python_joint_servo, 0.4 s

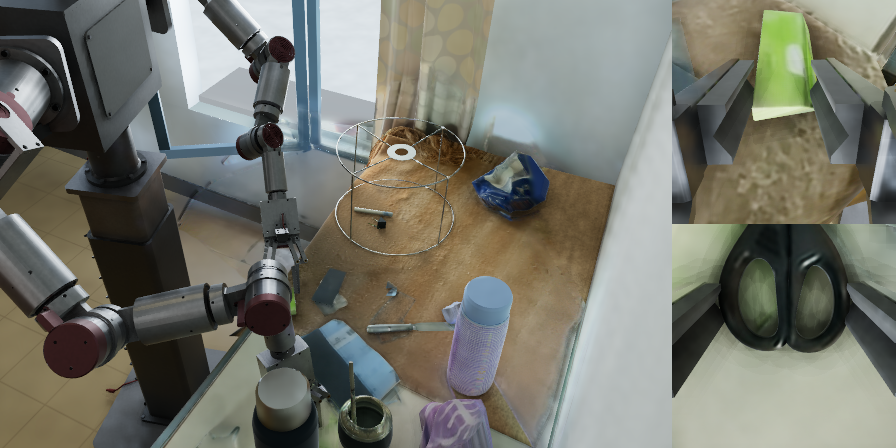R joints 136 -62 -110 -61 28 95 64, 464 -427 11, 14 -14 -98, -72 -69 -1, 61. L joints 40 91 10 -60 -14 20 -55, 358 -104 35, 26 -69 -68, -93 -36 1, 29. Camera 650 -1019 1041, -15 75 -65, 98 19 0
right.servo_j([2.376, -1.086, -1.912, -1.066, 0.484, 1.658, 1.111])
right.gripper.move(0.061)
left.servo_j([0.694, 1.591, 0.168, -1.053, -0.240, 0.357, -0.962])
left.gripper.move(0.029)

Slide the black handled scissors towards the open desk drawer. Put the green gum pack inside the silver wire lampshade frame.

right.servo_j([2.329, -1.123, -1.919, -1.199, 0.463, 1.729, 1.204])
right.gripper.move(0.019)
left.servo_j([0.691, 1.399, 0.096, -1.598, -0.190, 0.944, -1.035])
left.gripper.move(0.000)
